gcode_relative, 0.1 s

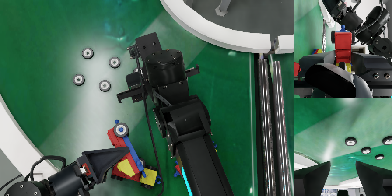R 554 69 72, 54 35 -77, -55 84 0, 44. L 367 76 133, 68 -74 -1, 0 -1 100, 31. Camera 328 19 750, 24 6 -97, 24 -97 0

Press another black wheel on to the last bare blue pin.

T1 G91 G1 X0.7 Y-0.7 Z-1.0 A-0.1 B0.0 C-0.2 S45.0
T2 G91 G1 X0.0 Y0.0 Z0.0 A0.0 B0.0 C0.0 S17.0
